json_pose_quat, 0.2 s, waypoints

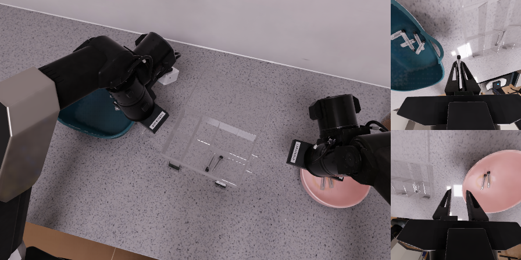R 372 -169 99, 21 12 -97, -4 -99 -13, 32. L 374 161 105, 4 -11 -99, -38 -92 9, 8. Camera 141 0 748, 35 9 -93, 25 -97 0
{"right": {"position": [0.372, -0.169, 0.099], "rotation": [0.062, -0.992, 0.027, -0.104], "gripper": 0.032}, "left": {"position": [0.374, 0.161, 0.105], "rotation": [0.052, 0.980, -0.190, 0.030], "gripper": 0.008}}

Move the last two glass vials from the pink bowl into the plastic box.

{"right": {"position": [0.374, -0.230, 0.091], "rotation": [0.028, -0.993, 0.008, -0.112]}, "left": {"position": [0.365, 0.101, 0.086], "rotation": [0.063, 0.988, -0.138, 0.033], "gripper": 0.000}}
